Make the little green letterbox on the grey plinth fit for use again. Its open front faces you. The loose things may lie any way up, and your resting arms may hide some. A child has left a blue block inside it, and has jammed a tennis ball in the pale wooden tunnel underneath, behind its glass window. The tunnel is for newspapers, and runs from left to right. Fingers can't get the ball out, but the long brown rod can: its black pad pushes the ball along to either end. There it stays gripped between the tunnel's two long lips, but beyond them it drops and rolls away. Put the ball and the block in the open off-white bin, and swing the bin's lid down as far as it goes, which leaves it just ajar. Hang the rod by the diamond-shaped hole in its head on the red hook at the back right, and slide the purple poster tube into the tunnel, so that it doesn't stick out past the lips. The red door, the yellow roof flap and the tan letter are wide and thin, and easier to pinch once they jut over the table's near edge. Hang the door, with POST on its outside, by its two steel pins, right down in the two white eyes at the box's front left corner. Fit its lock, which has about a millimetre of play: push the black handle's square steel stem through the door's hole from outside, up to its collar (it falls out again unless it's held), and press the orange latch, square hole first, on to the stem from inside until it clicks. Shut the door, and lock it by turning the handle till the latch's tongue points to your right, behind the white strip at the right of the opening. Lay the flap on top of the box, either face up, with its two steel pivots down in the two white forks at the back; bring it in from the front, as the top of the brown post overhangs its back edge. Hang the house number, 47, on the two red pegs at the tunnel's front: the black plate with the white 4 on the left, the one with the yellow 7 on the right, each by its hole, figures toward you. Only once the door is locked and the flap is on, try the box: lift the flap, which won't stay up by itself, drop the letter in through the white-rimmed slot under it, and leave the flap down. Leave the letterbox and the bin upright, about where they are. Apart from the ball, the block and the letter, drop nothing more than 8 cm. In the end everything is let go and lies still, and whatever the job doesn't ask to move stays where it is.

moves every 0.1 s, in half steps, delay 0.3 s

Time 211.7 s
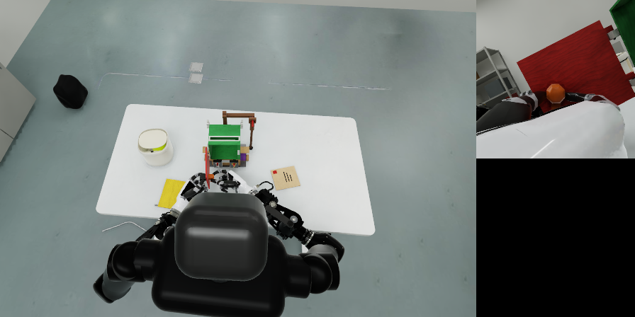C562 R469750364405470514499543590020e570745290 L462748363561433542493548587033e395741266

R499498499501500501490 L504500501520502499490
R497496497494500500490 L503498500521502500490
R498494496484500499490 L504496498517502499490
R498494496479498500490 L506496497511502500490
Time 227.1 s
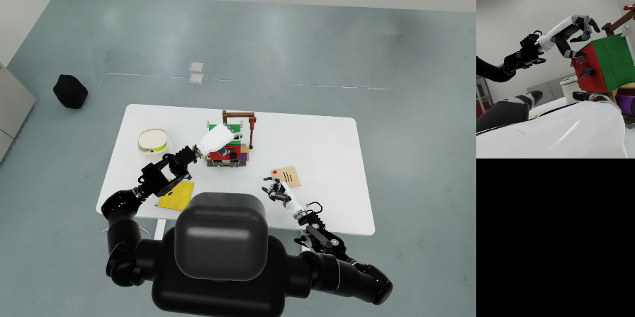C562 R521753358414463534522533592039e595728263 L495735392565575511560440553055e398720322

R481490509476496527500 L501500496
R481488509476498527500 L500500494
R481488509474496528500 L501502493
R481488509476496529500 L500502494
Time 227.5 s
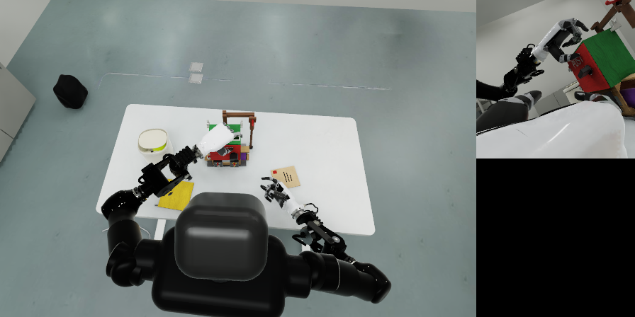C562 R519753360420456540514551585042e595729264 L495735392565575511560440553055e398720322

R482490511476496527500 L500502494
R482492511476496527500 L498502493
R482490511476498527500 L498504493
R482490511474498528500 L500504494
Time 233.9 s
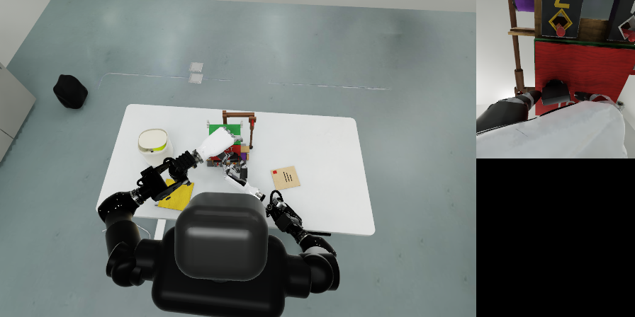C562 R489749385495486599400506496038e565748288 L495735387565575511560440553055e396720321

R503502500499500499488
hold
hold
hold
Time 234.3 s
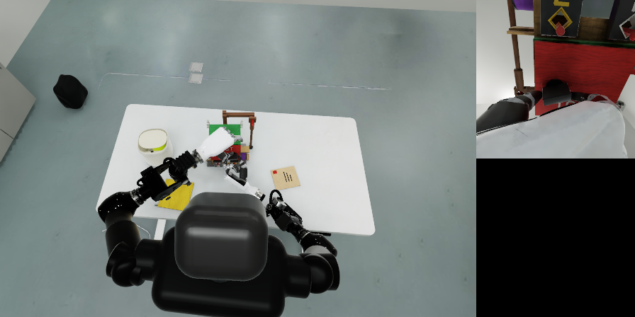C562 R489749386495485599400506496034e565747290 L495735387565575511560440553055e396720321

hold
R500500500501502493490
R500502500501504487490
R501500499499502483490
R503500500499500477490
R501500501500500476490
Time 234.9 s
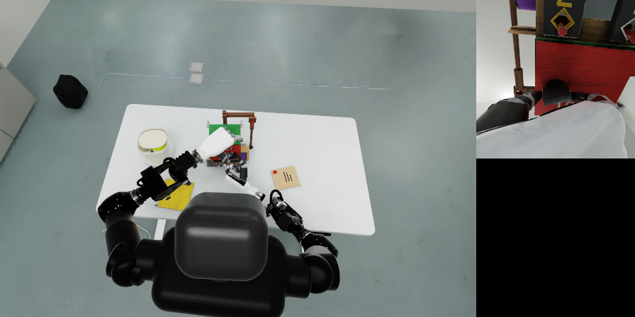C562 R489749386495485599401510496034e566747289 L495735387565575511560440553055e396720321

R501500501500500479490
R500500500500500479490
R500500500500500476490
R501500499500500476490
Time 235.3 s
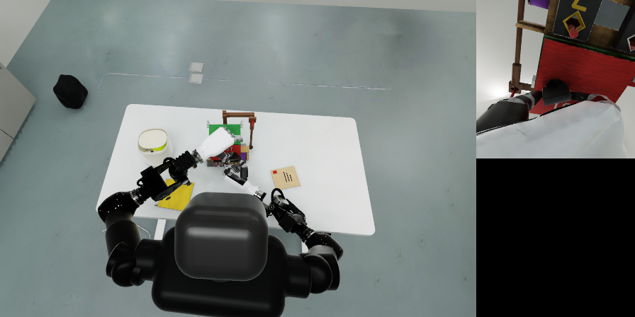C562 R489750385493486599403524497034e570745290 L495735387565575511560440553055e396720321

R503500500500500479490
R501500501500500479490
R501500501500500476490
R500500500500500476490
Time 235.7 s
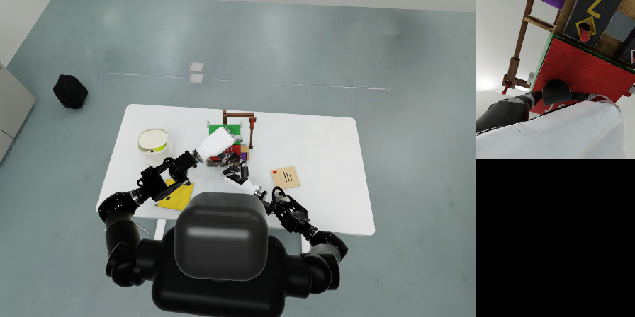C562 R489750385491488599408540497034e573743291 L495735387565575511560440553055e396720321

R500500500500500479490
R501500501500500479490
R501500501500500476490
R500498500500500476490
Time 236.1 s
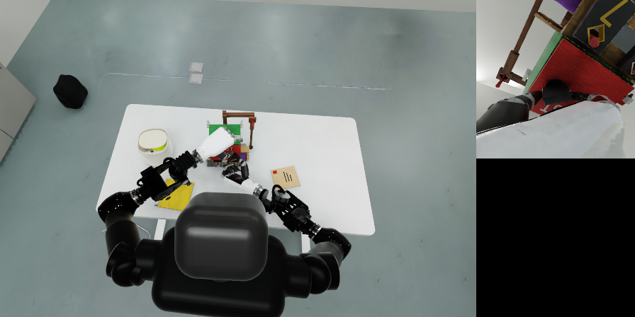C562 R490750385490489599416554497034e576740294 L495735387565575511560440553055e396720321

R500498500500500479490
R500498500500500479490
R500498500499500477490
R500498500499500477490
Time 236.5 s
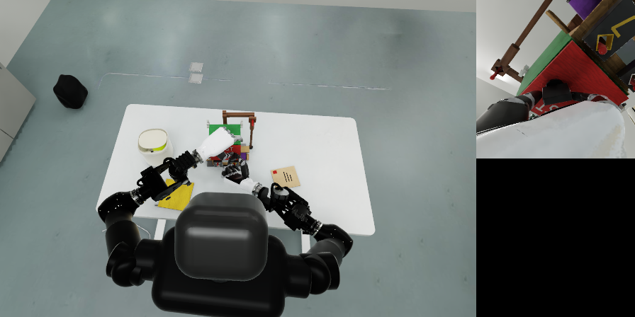C562 R490750385488491599426567497034e577738297 L495735387565575511560440553055e396720321

R500498503502500477490
R499498501502500477490
R499498501500500479490
R499498501500500479490e501472534
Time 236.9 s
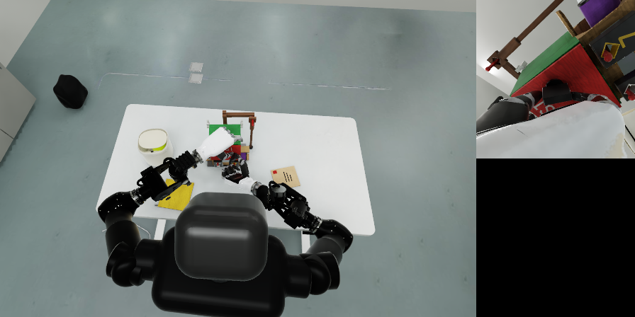C562 R490751385487494599438578497034e576736300 L495735387565575511560440553055e396720321

R497498500500500479490e503464538
R500498500502498477490
R500498500502498477490
R497498500500500479490
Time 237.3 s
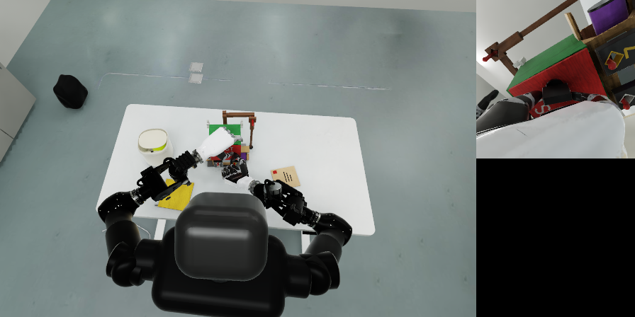C562 R490751385486496599451587497034e575733305 L495735387565575511560440553055e396720321

R497498500501500482490e512354590
R497498500499500483490e507318599
R513498507502500477490e490342573
R515496508505500483490
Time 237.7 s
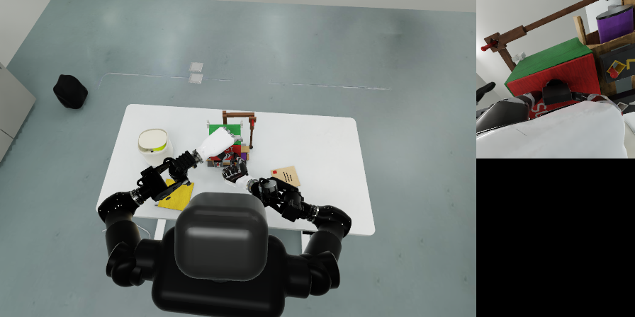C562 R490751385485498599463593496034e575725312 L495735387565575511560440553055e396720321

R507496507503500494490
R504498504
R503498503
R503498503
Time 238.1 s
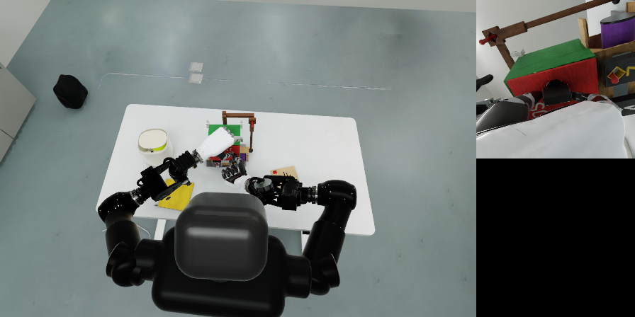C562 R490751385485499599472596496033e574702324 L495735387565575511560440553055e396720321

R503498503
hold
R501500501501500499517
R501500501500500500517
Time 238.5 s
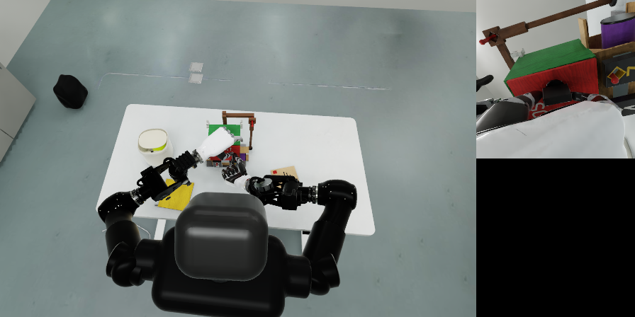C562 R490751385484499599472596496033e574702324 L495735387565575511560440553055e396720321

R500500500500500500508
R497500497
R494500497
R494500497
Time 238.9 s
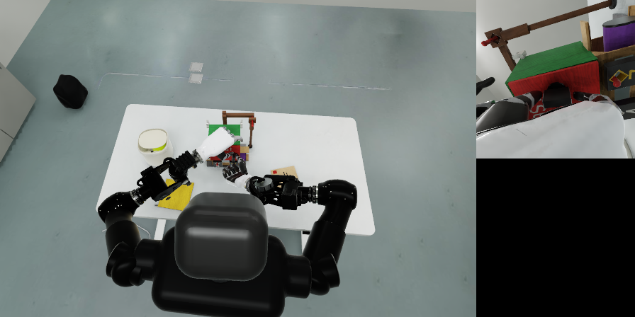C562 R491751386485499599472596497040e575702324 L495735387565575511560440553056e396720321

R497500497
hold
hold
hold
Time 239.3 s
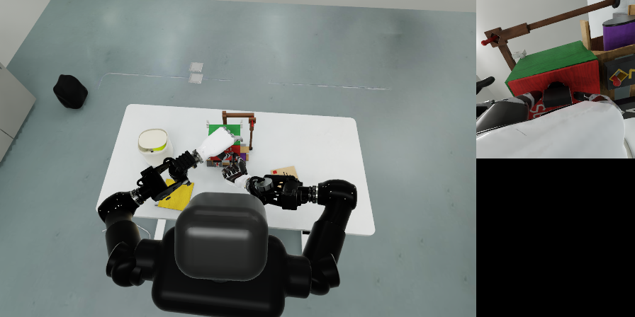C562 R491751386485499599472596497040e574701324 L495735387565575511560440553056e396720321

hold
hold
hold
hold
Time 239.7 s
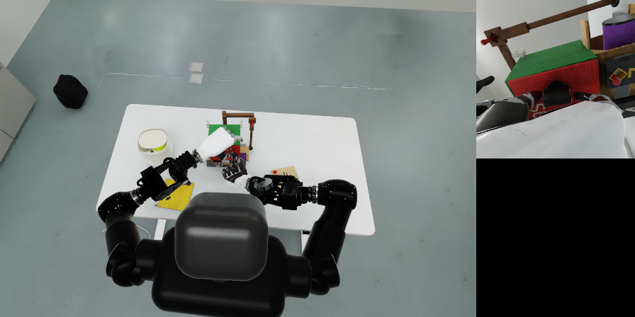C562 R491751385485499599472596497040e574701324 L495735387565575511560440553056e396720321

R500500500 L489500500499498499530
R499500499 L476498500500498497530
R500500497 L469498501501496499514
Re493472507 L469498501
R501502499e491466510 L470496500499496499500
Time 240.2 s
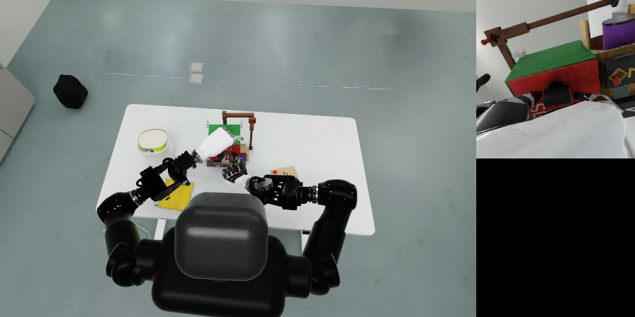C562 R491751385485499599472596497040e574701325 L494735387566575511559440554076e395720320

L479498500
R498502496 L479502500499496499500
R498502496 L474500498500496497500
R498502496e486466509 L470500500500494497500
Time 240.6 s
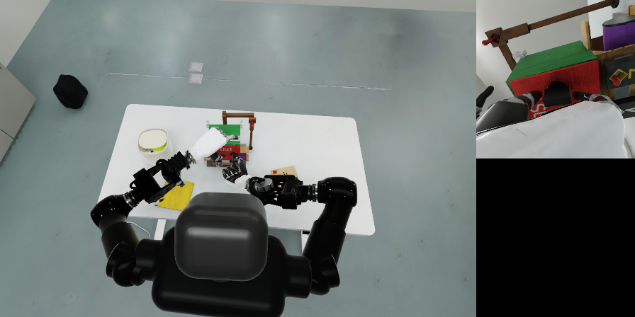C562 R491751385485499599472596497040e574698325 L488735387566574513558440555083e391720318

Re485460511 L470502500499494499500
R499496499 L470502500
L469502499499496499500
R504502498 L469502499497494497500
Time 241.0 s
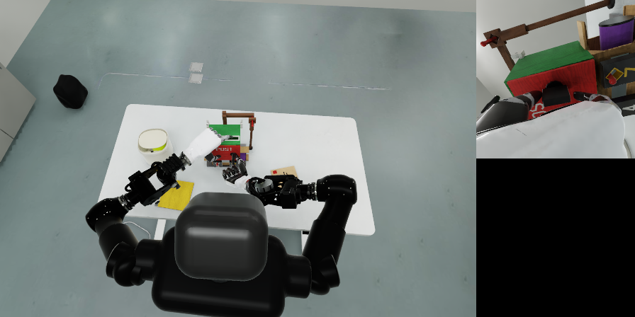C562 R491751385485499599472596496040e573695326 L483735387566574515555439557084e387719315

Re483462509 L476502500
Re481456509 L476504500499496499500
R499496499 L473504500499494499500
L470504497499494499500
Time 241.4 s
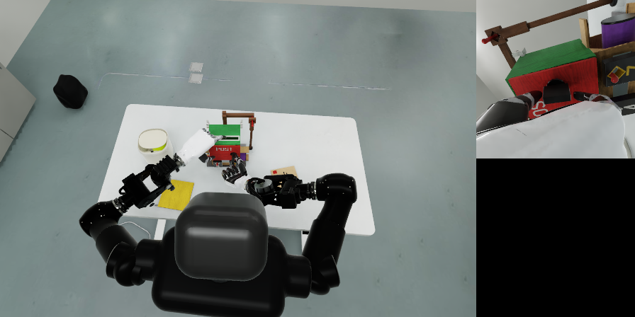C562 R491751384485499599472596496040e572693327 L477735386567573515553439560084e384718312

L470504497499496499500
R503500500e479464505 L469506499497496497500
R500500497e475458507 L470504500497494497500
R499496499 L472506498499494499500
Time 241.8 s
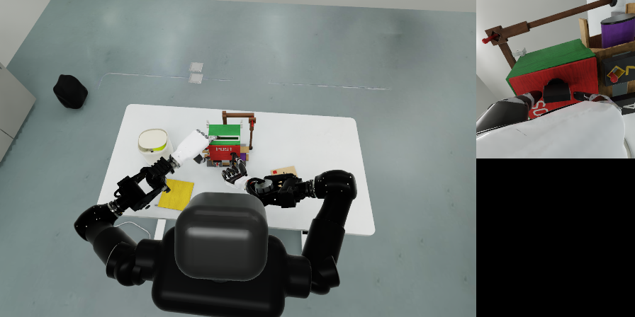C562 R491751384484499599472596497040e570689328 L472736386567573517550440562084e381718309

L477504498
R504502498 L476504497497496500500
R504500498e480468504 L473504497496496499500
Re478466504 L470508497497496500500
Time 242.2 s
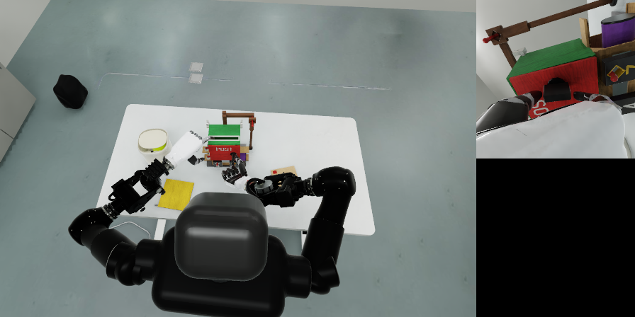C562 R490751384484499599472596497040e568684328 L466737386567572518547440565084e378717305

R499496499 L470508497497494500500
L470506497496494502500
L470506497496496502500
L470508497497496500500
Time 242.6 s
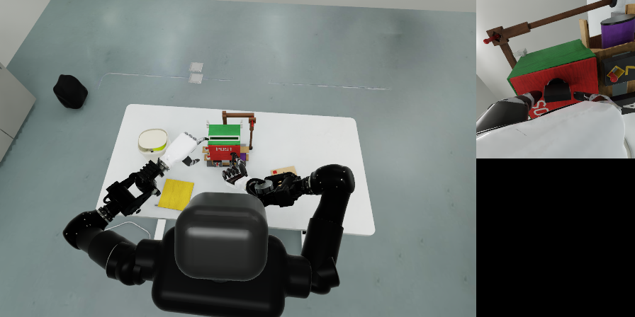C562 R491751384484499599472596497040e566681329 L461738385566572519545441567084e375715302

Re482478502 L477506498497496500500
R500500497e482478502 L480510495494498503500
R499496499 L478512494493498505500
R501500499 L476514494493498505500
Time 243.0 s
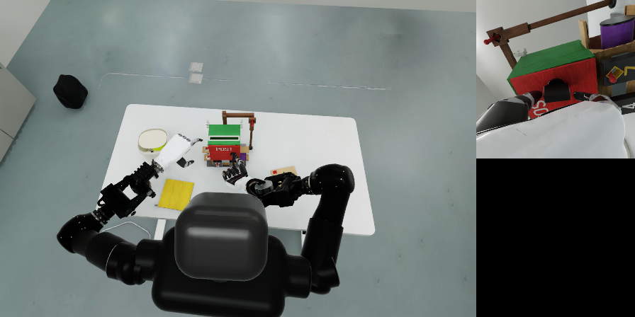C562 R491751383485499599472596497040e565681329 L455739385565573519543443570084e373713299

L476516494492498506500
R504500498 L474516493492498506500e490476496
L476514494493498507500
R500500497 L476510497495498509500
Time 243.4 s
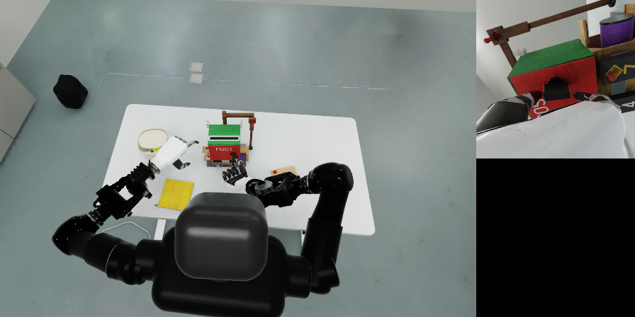C562 R491751383484499599472596497040e564679329 L451742383563576516544448574084e371710298

Re489488500 L486506498
Re489488500 L488510495494500503500
R500500497 L487518491490502508500
L483522492491500510500
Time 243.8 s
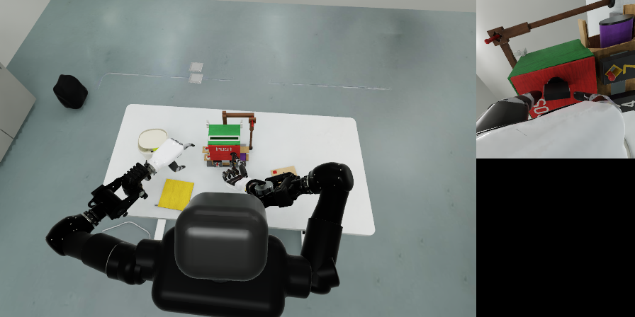C562 R491751383485499599472596497040e563678329 L446745382559580513545454577084e369707297

R501500499 L480518495491500510500
R501500499 L481520494489500509500
L486514498493500507500
R500500497 L487516496493500507500
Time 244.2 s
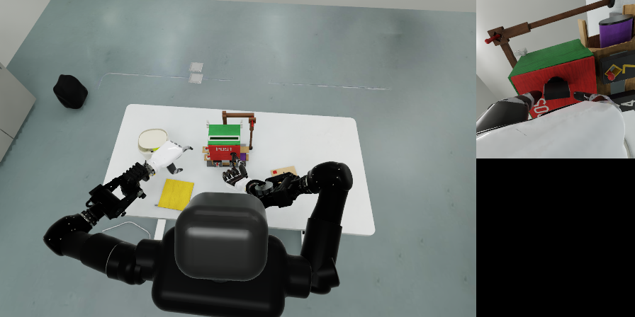C562 R491751382485499599472596497040e562677329 L443749380555583507548462579084e369705297

L485520492491500510500
R500500497 L485520492489502509500
R503500497 L486518495489502509500
L483520495491500510500
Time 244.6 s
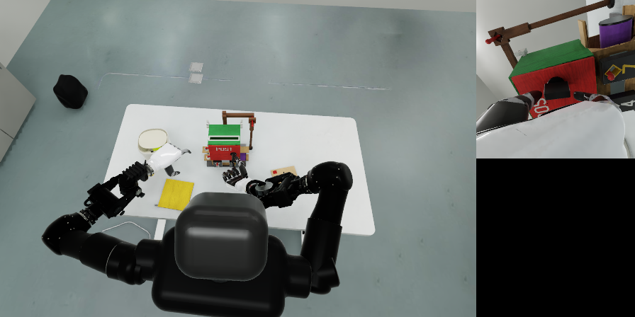C562 R491751382485499599472596497040e562677329 L440753378549587501550470581084e368704297

L491510498495500506500
R501498499e492492500 L490512496493500507500
Re492492500 L487518493491500510500
R497500497 L486520495491500510500
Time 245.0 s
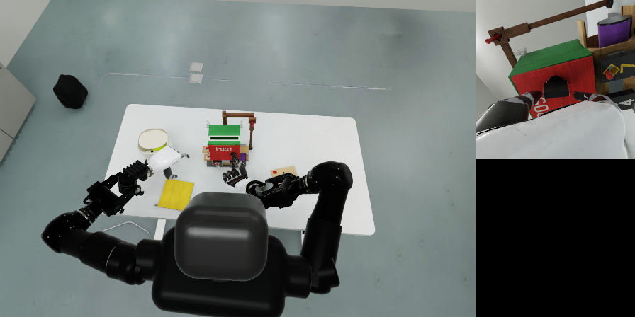C562 R491751381484499599472596496041e562677329 L437758376543590494553480583084e369703298

L486520495489500509500
R500502497 L488520492489500509500
L494510497495500506500
L494512497495500506500
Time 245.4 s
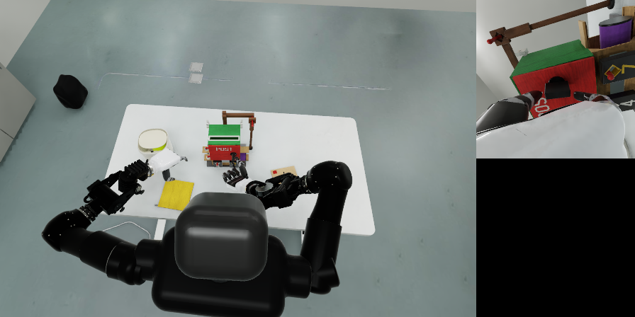C562 R491751381485499599472596497041e562676329 L434762374537592487554490584084e369702299

R500500497 L490518493490500508500
L488520495489500509500
L488520495491500510500
L493514496493500507500
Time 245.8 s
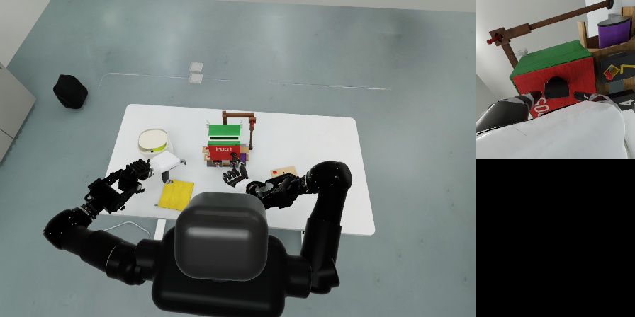C562 R491751381485499599472596497041e561676329 L432765372531593481554498584084e369702301

R501500499 L493514496493498507500
R503500497 L490518493490498508500
L491518492490500508500
R501498499 L491516495492500509500
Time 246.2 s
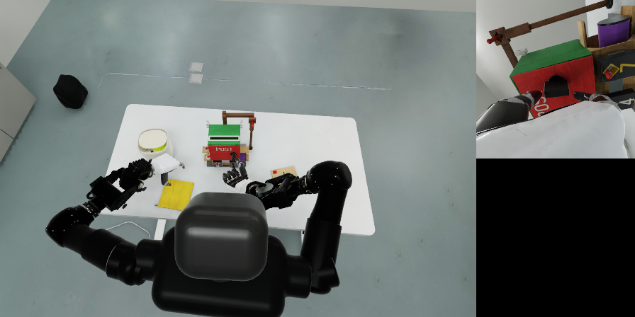C562 R491751381485499599472596497041e561676329 L429769371525594475554508584084e370702302

L496510499496500504500
L497508500497500503500
L497512497496500504500
R501498499 L497512497494500503500
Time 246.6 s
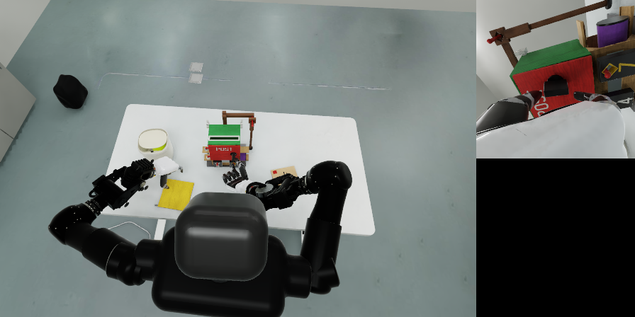C562 R491751380484499599472596496041e561676329 L427773369519593469553517583084e371703304

L496512499494498503500
L496510499496498504500
L499508499
L500508500
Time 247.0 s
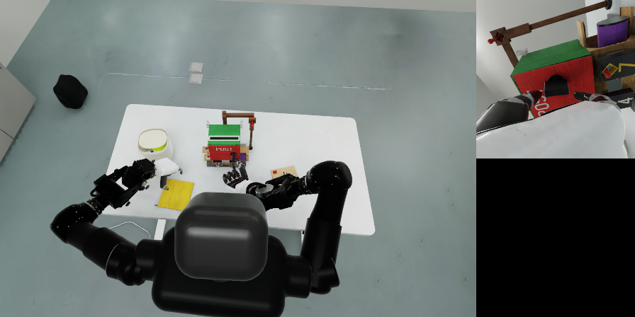C562 R491751380485499599472596497041e561676329 L426776368517593466552521583084e372704305

R501500499 L501510501
L503510500499500501500
L503510500
R500502497 L501508501
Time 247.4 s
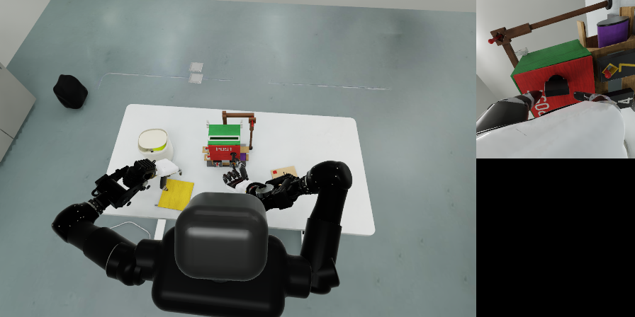C562 R492751380485499599472596497041e561675329 L425777367515592465551523583084e372704305

L500508503
L501506501
Re492494500 L503508500
R500500497e492494500 L503508500
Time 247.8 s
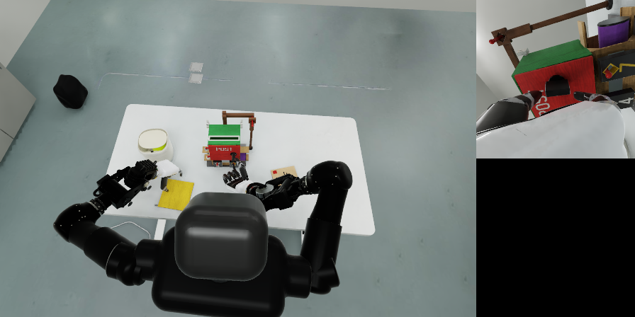C562 R492751380485499599472596497041e561675329 L425779367514592464551524583084e373705306

R497498497 L500510500
R500500497 L501510501
L501510501
L503508500
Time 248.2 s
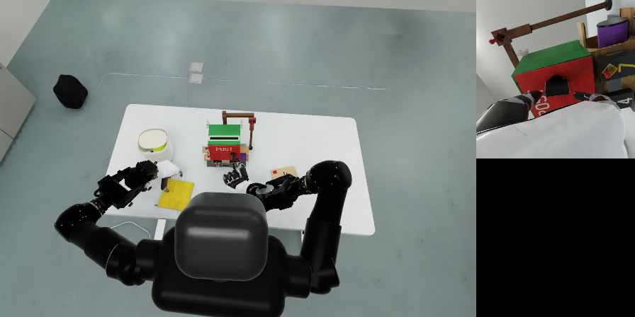C562 R492751379485499599472596497041e561675329 L425780367514592464551524583084e373706306

L503506500
hold
hold
hold
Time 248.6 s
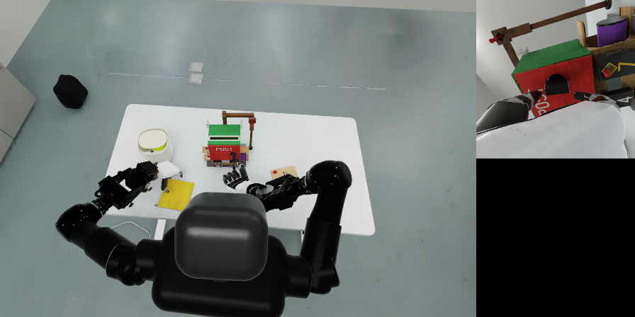C562 R492751379484499599472596497041e561675329 L425782367514592464551524583084e373706306

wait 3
L499502499
L496504496
L495504493
L497502492
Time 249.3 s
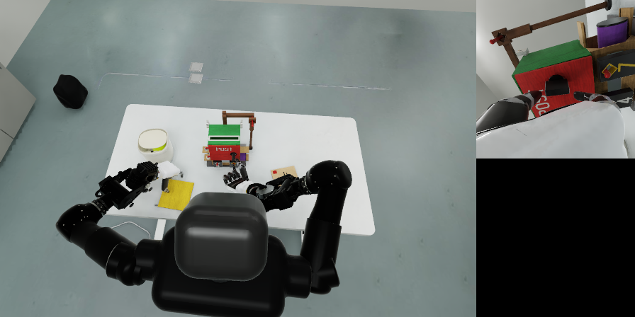C562 R492751379485499599472596497041e561675329 L425782367515592464551524583084e374707306

L497502492
L497504489
L498502490
L497504489
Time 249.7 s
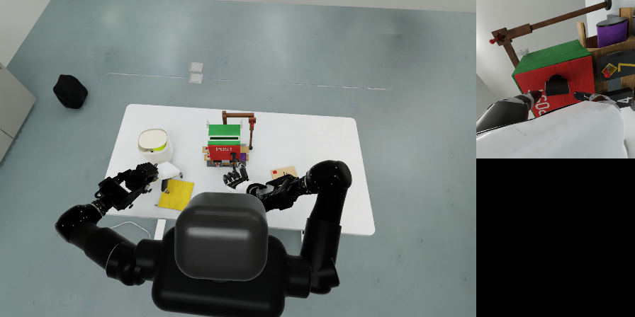C562 R492751379485499599472596497041e561675329 L425783367515592465551523583084e373707305

L498504487
L498504487
L497504489
L497504492
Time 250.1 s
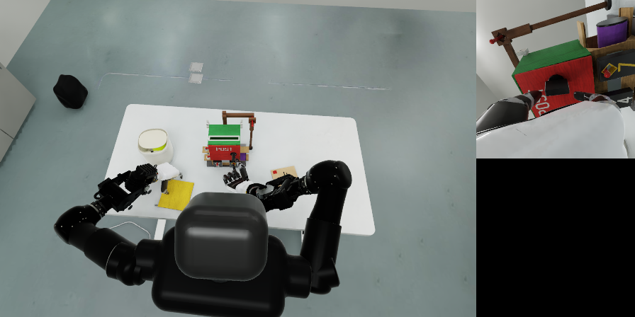C562 R492751379485499599472596497041e561675329 L425783366515593466551523583084e373706304

L498504493
L498504493
L498504493
L498504493
L498504493
L498504493
L498502493
L498498490
L497498489
L498500490
L500500492
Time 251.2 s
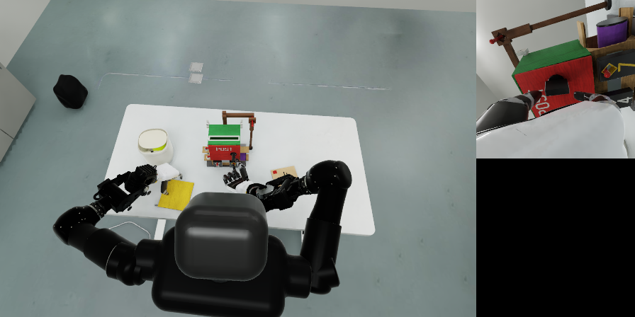C562 R492751379485499599472596497041e561675329 L424783365515593465551523583085e372706304

L500500492
L498500493
L498500493
L498500490
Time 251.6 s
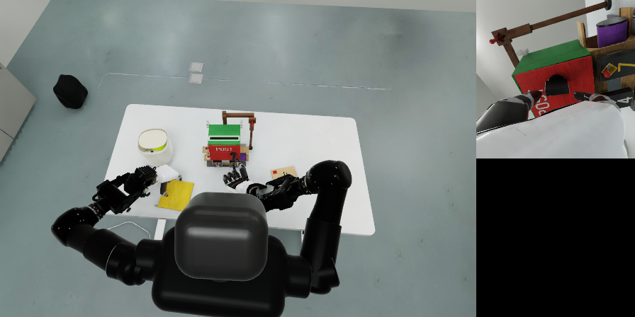C562 R492751379485499599472596497041e561675329 L424783363515592465551524583085e372706303

L498500490
L498500490
L500500492
L500500492
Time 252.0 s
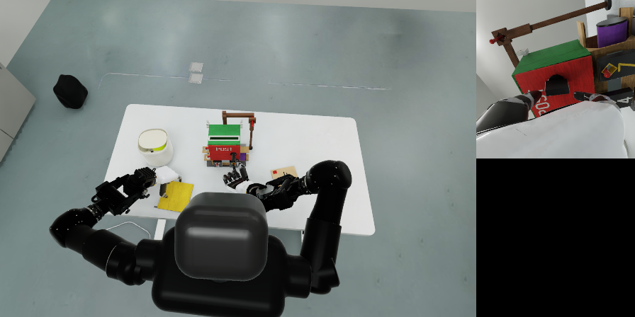C562 R492751379485499599472596497041e561675329 L424783362515592465551524583085e371705302

L500500492
L498500490
L498500490
L498500493
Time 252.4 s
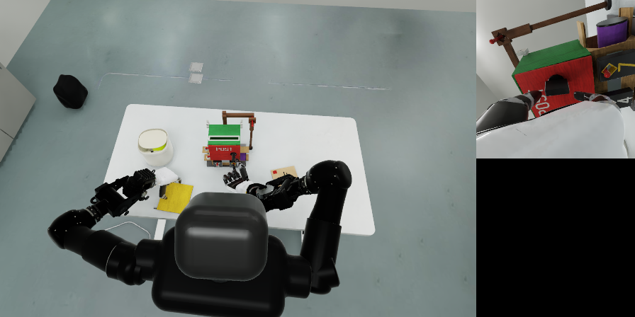C562 R492751379485499599472596497041e561675329 L423783360515592465551524583085e370705301

L498500493
L500500492
L498500490
L498500490
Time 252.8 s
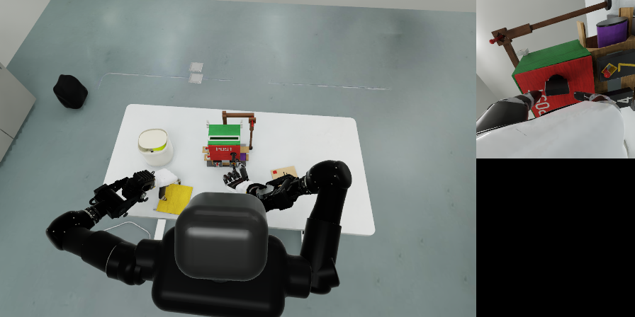C562 R492751379485499599472596497041e561675329 L423783359515592465551524583085e370704300

L500500492
L500500492
L498500490
L498500490
